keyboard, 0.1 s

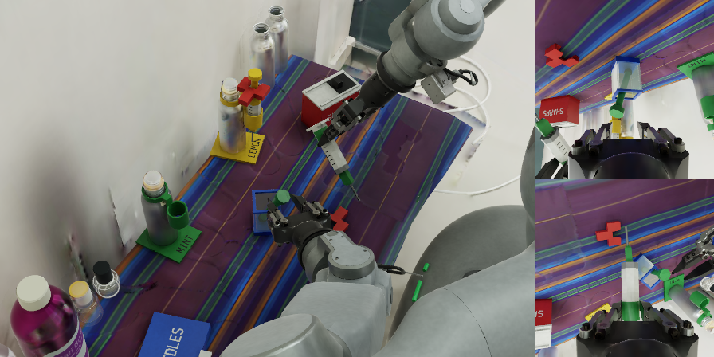R 100 891 797, -53 85 1, -58 -35 -74, 25. L 22 929 697, -30 45 84, -95 -3 -32, 37. Camera 1068, 0 78 62, 100 0 0

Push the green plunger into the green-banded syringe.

R> d2 f2 s3 i1 q1 x25
